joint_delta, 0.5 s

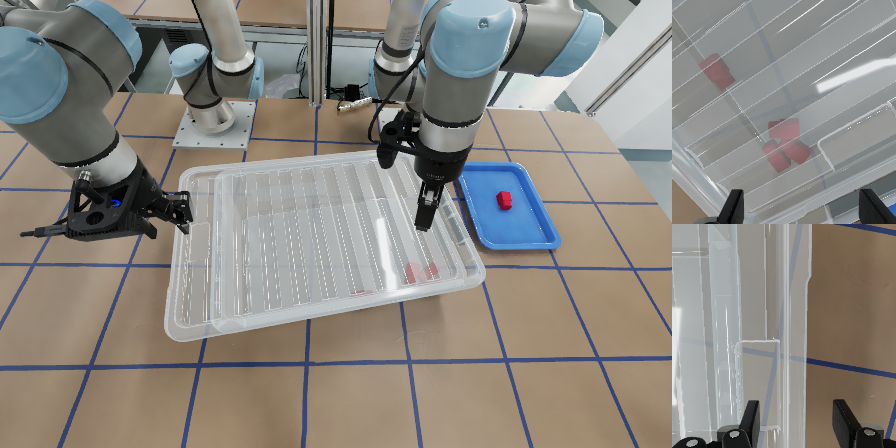R joints 87 -80 94 -106 -90 -13, 570 -269 245, 0 -1 -100, 18 -98 1, 53. L joints -97 -96 -96 -72 101 105, 541 223 276, 10 17 -98, -92 39 -3, 79. Camera 816 15 707, -49 6 -87, 2 100 6

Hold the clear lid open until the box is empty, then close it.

R497517549435505502496 L500500500500500498501
